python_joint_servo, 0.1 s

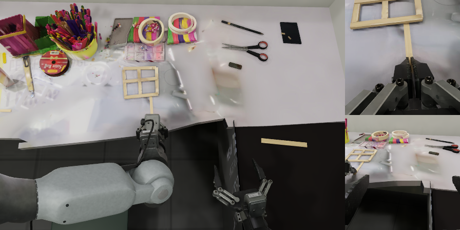R joints -101 77 33 126 11 -10 -5, 421 -199 153, 95 16 -27, 17 -99 0, 100. L joints -8 -74 85 -86 -113 -19 -63, 589 21 10, 73 5 -69, 7 -100 1, 2. Camera 322 -13 854, 31 -4 -95, -1 -100 4
right.servo_j([-1.762, 1.344, 0.579, 2.207, 0.199, -0.182, -0.085])
right.gripper.move(0.100)
left.servo_j([-0.143, -1.286, 1.491, -1.497, -1.975, -0.332, -1.100])
left.gripper.move(0.002)

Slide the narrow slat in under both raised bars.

left.servo_j([-0.142, -1.299, 1.477, -1.427, -2.001, -0.292, -1.059])
left.gripper.move(0.003)
